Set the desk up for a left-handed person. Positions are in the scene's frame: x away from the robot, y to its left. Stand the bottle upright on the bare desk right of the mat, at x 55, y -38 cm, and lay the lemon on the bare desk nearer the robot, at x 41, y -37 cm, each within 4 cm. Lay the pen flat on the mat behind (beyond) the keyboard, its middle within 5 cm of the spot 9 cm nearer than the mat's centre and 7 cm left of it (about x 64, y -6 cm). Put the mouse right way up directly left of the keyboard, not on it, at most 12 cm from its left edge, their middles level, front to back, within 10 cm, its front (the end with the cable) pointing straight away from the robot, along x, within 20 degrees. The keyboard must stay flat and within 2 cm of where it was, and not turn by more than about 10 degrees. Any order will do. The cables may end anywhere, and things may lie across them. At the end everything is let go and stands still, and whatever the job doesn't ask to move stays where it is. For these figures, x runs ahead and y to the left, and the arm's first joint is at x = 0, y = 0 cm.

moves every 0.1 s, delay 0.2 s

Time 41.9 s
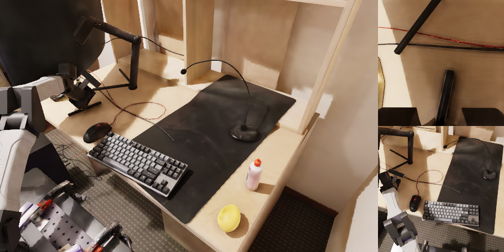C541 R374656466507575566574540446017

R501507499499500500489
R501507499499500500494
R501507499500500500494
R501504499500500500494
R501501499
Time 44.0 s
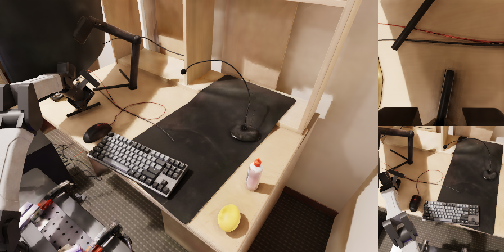C541 R375654463507577563574538445012

R499494505
R499496504
R499500502
R500501502
hold
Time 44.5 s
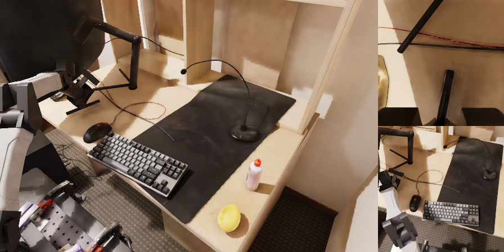C541 R375652464507576565574539446012

hold
R500504500
R500505499
R500505499
R501505499
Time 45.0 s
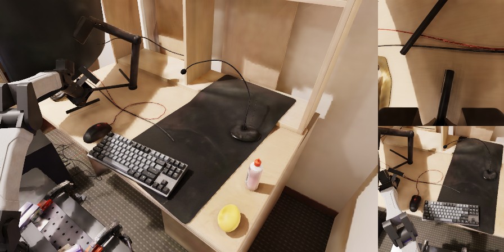C541 R375651465507575565574540446012

R501505499
R501505499
R500505499
R504477497503500500490
R508450496506500500490
R519436486506501500490
R531423480507501500490
R554434473505504498490
R570454470502505497490
R580481468498506495490
R582500468496506495490
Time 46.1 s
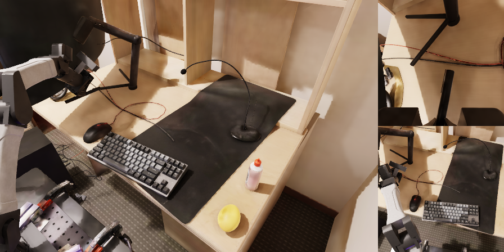C541 R388628457512571570573541445012

R578505469496505495490
R575500470498504494490
R573495474500504494490
R574492476501504494490
R576499477500504495490
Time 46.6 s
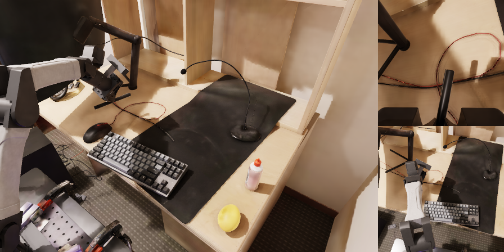C541 R424633444526575560567530432012

R576509475497504495490
R576509474497504495490
R576507476497503495490
R576507477498503495490
R576507477497503496490
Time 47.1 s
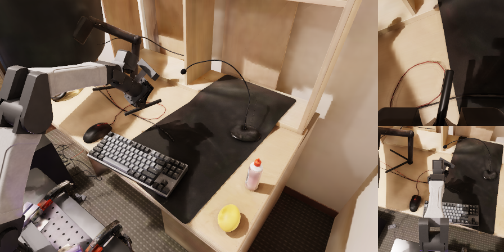C541 R458632433539574555561524424012

R574514476496504497490
R572520477496503497490
R553542484495501499490
R535561493495500501490
R515565502496498503490
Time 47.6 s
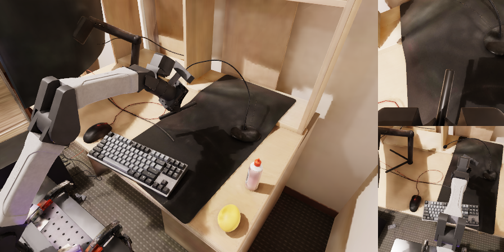C541 R492632424552569550555519418012

R504558510498496503490
R500537512500496501490
R501520514503497499490
R501508513504497499490
R500507511503497499490
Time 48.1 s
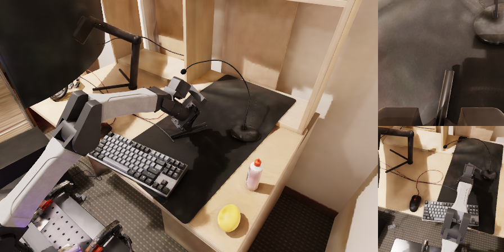C541 R497652422550574546553515417012

R498509508502497500490
R497510507
R496510506
R495511506
R495511504
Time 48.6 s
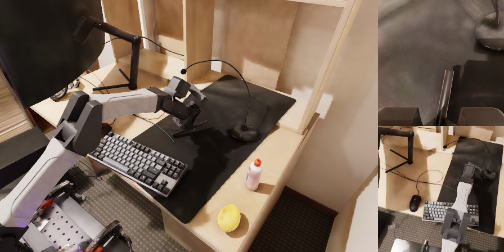C541 R498651423551571548554516418012

R495509503
R497505501
R498503500
R499503499
R500503498
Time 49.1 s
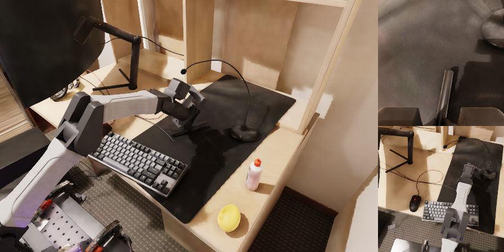C541 R497653425549572550556517419012

R500503498
R500503498
R500503498
R500502498
R500502498
R500502498
R500502498
R500502498
R500502498
R500502498
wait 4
R500500500499500501523
R500500500499500501523
R499499500499500500521
R500493501
R500464501504501497500
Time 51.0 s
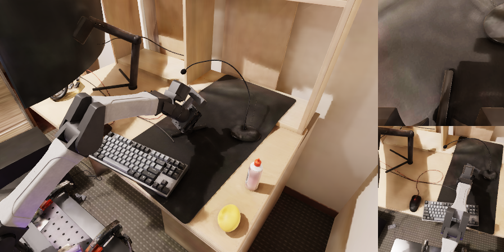C541 R496656424548573548556517419036

R499439500507500495500
R492427493507500495500
R487418487507500495500
R483420483507501495500
R480432479505501495500
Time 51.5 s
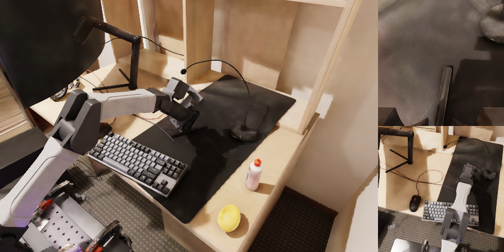C541 R493647421548573548556517419035

R480451479504501497500
R483465482503500498500
R488474489503500498500
R491475493504500498500
R495491497502500499500
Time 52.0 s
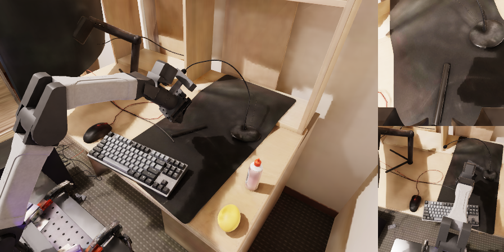C541 R486633413549572549556517419035

R497505499500500500500
R499503501
hold
hold
R500500502
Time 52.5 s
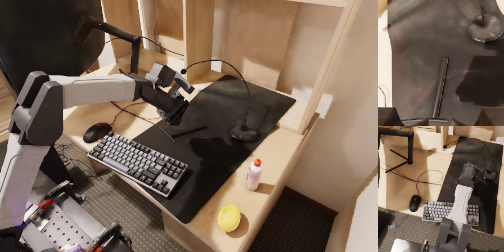C541 R485634412548573548556517419035

R500500502
R500499502
R500498502
R500496503
R500496502
R500496502
R500496501
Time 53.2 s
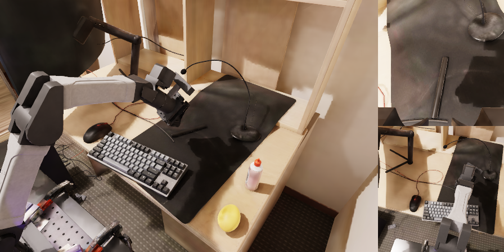C541 R485635412548573549556517419035

R500497500
R500497500
R500497500
R500497500
R500497500
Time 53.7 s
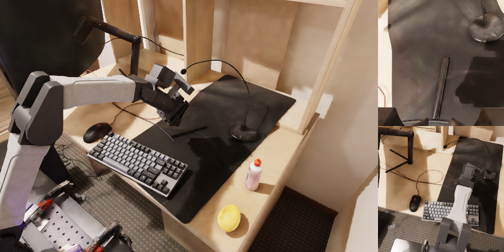C541 R485635412549573549556517419035

R500497500
R500497500
R500497500
R500497500
R500497500
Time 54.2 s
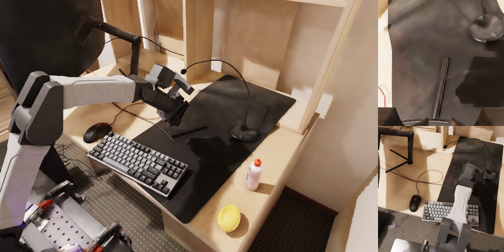C541 R485635412549573549556517419035

R500497500
R500497500
R500497500
R500498500
R500498500
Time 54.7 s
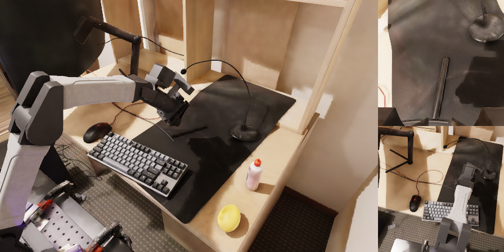C541 R485635412549573549556517419035

R500497500
R500498500
R500498500
R500498500
R500498500
R500498500
R500498500
R500498500
R500498500
done
